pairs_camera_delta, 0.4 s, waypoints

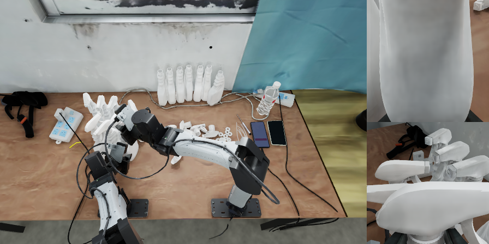R -236 8 750, -81 -22 54, 51 -73 46, 30. L -260 149 904, 22 -34 91, 96 24 -14, 37. Camera 899, 1 -55 -84

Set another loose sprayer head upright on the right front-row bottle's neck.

R: position x=-20 y=+1 z=+33 rotation rx=-1.1 ry=+2.2 rz=+0.2 grip=-30 | L: position x=-1 y=+2 z=+1 rotation rx=-1.1 ry=+0.0 rz=-0.6 grip=-37
